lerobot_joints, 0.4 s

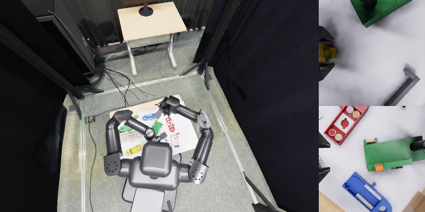R joints -85 -23 101 -83 -3 -1 76, 466 -28 154, -7 4 -100, 50 87 0, 29. L joints -85 20 -123 -124 150 29 65, 171 45 53, -7 9 -99, -76 -65 -1, 33. Camera 66 -6 1294, 38 2 -92, 8 -100 2
{"right_j1.pos": -85.2, "right_j2.pos": -22.7, "right_j3.pos": 101.1, "right_j4.pos": -83.0, "right_j5.pos": -3.4, "right_j6.pos": -0.9, "right_j7.pos": 76.3, "right_grip.pos": 28, "left_j1.pos": -85.3, "left_j2.pos": 19.9, "left_j3.pos": -123.3, "left_j4.pos": -124.0, "left_j5.pos": 149.6, "left_j6.pos": 28.8, "left_j7.pos": 64.7, "left_grip.pos": 31}

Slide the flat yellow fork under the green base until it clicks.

{"right_j1.pos": -85.2, "right_j2.pos": -22.7, "right_j3.pos": 101.1, "right_j4.pos": -83.0, "right_j5.pos": -3.4, "right_j6.pos": -0.9, "right_j7.pos": 76.3, "right_grip.pos": 29, "left_j1.pos": -84.5, "left_j2.pos": 19.7, "left_j3.pos": -123.3, "left_j4.pos": -123.4, "left_j5.pos": 148.8, "left_j6.pos": 28.9, "left_j7.pos": 64.5, "left_grip.pos": 31}
